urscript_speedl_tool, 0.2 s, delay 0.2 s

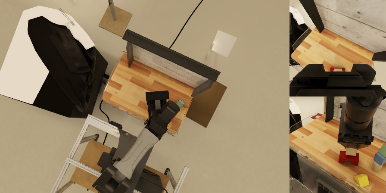R 52 1185 61, -5 81 58, 100 0 8, 26. Camera 1251, 0 100 10, 100 0 0

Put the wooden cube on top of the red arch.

speedl(in_tool([0.000, 0.000, 0.000, 0.00, 0.00, 0.00]), a=5)
rq_move(255)
